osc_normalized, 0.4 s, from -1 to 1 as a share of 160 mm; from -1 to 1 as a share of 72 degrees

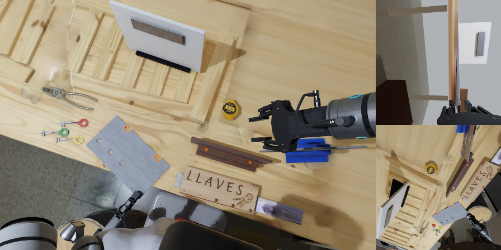R 305 -45 350, -10 55 -83, -89 -42 -17, 33. L 78 190 5, 94 -31 -12, 11 -4 99, 27. Camera 173 51 794, 21 7 -97, 32 -95 0

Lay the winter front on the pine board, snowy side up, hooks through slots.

[0.000, 0.000, 0.000, 0.000, 0.000, 0.000, -0.05, 0.055, -0.021, 0.004, -0.008, -0.018, 0.001, 0.30]
